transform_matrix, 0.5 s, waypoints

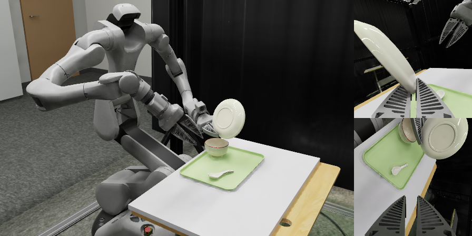R 346 -172 221, 54 49 -68, 51 46 73, 27. L 312 71 149, 79 -61 -1, -59 -76 -28, 10. Base. Camera 982 -1216 750, -54 77 -34, 82 57 0
right matrix: -0.669 0.509 0.542 0.346 0.743 0.459 0.487 -0.172 -0.001 0.729 -0.685 0.221; gripper: 0.027
left matrix: -0.162 -0.588 0.792 0.312 -0.232 -0.758 -0.610 0.071 0.959 -0.283 -0.014 0.149; gripper: 0.010
base: 0.000 0.000 0.000

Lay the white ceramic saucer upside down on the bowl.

right matrix: -0.668 0.509 0.543 0.346 0.744 0.459 0.486 -0.172 -0.001 0.728 -0.685 0.221; gripper: 0.028
left matrix: 0.158 -0.638 0.753 0.252 0.341 -0.681 -0.648 0.081 0.927 0.359 0.110 0.122; gripper: 0.000
